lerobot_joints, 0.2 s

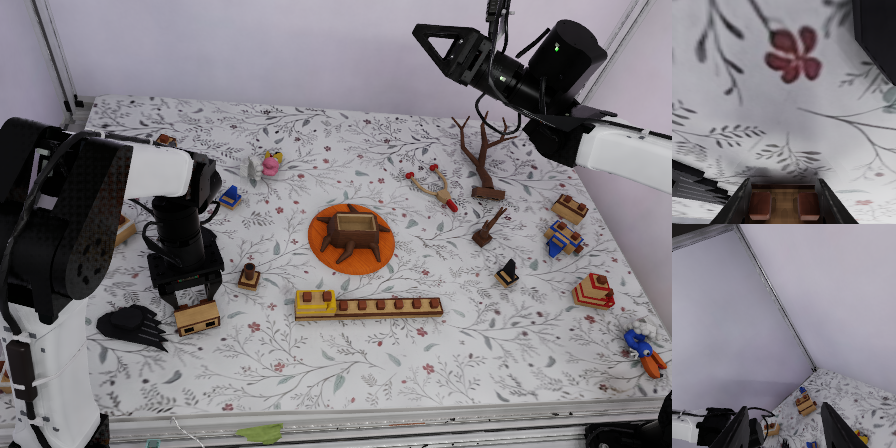R joints 33 116 96 29 -29 34, 479 -26 380, 51 85 14, 78 -38 -50, 53. L joints -17 112 68 -60 8 -34, 260 294 17, -26 -8 -96, 30 -95 0, 45. Camera -122 206 699, 62 -18 -77, -10 -98 15
{"right_j1.pos": 32.7, "right_j2.pos": 115.8, "right_j3.pos": 95.6, "right_j4.pos": 28.5, "right_j5.pos": -28.9, "right_j6.pos": 34.4, "right_grip.pos": 55, "left_j1.pos": -16.9, "left_j2.pos": 111.8, "left_j3.pos": 67.6, "left_j4.pos": -60.0, "left_j5.pos": 8.5, "left_j6.pos": -33.7, "left_grip.pos": 47}

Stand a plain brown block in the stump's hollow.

{"right_j1.pos": 32.7, "right_j2.pos": 115.8, "right_j3.pos": 95.6, "right_j4.pos": 28.5, "right_j5.pos": -28.9, "right_j6.pos": 34.4, "right_grip.pos": 56, "left_j1.pos": -18.1, "left_j2.pos": 108.7, "left_j3.pos": 74.1, "left_j4.pos": -67.8, "left_j5.pos": 6.8, "left_j6.pos": -33.4, "left_grip.pos": 34}
